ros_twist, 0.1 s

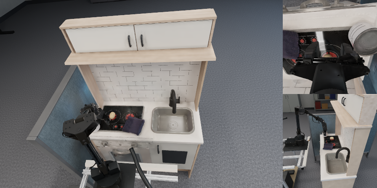R 269 105 75, 14 -7 -99, 6 100 -6, 47. Camera -195 -256 829, 66 18 -73, 13 -98 -12

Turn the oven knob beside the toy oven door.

twist: {linear: {x: -0.224, y: 0.037, z: 0.017}, angular: {x: -0.22, y: -0.34, z: 0.10}}
gripper: {position: 0.042}
